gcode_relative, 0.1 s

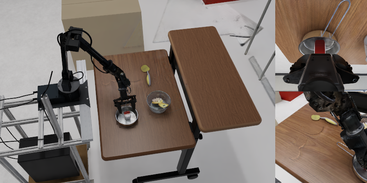R 244 -150 60, 6 -61 -79, 100 8 2, 50. Camera 166 -815 1091, 11 59 -80, 98 -19 0

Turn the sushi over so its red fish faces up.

G91 G1 X-0.4 Y-0.4 Z-1.1 A0.0 B0.0 C0.0 S51.2
